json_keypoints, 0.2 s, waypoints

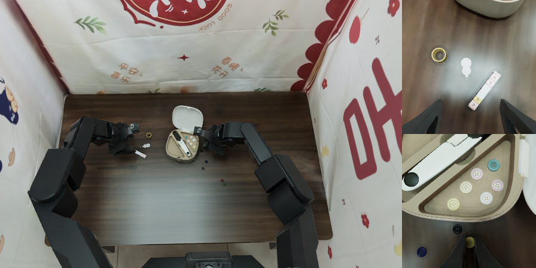R 547 -15 25, 7 51 -86, 99 -17 -1, 9. L 546 260 58, 9 -50 -86, -98 -18 0, 59. Camera 56 24 1254, 40 -2 -91, -2 -100 1
{"right": {"points": [538.5, -75.4, 127.7, 533.0, -12.3, 24.7, 561.9, -17.1, 24.4]}, "left": {"points": [535.6, 319.6, 161.5, 507.7, 252.7, 58.0, 585.3, 267.3, 57.8]}}

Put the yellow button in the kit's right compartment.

{"right": {"points": [538.1, -77.4, 170.1, 538.4, -10.9, 69.4, 562.3, -15.1, 69.6]}, "left": {"points": [535.8, 319.5, 161.7, 507.5, 252.5, 58.2, 585.8, 267.2, 58.0]}}
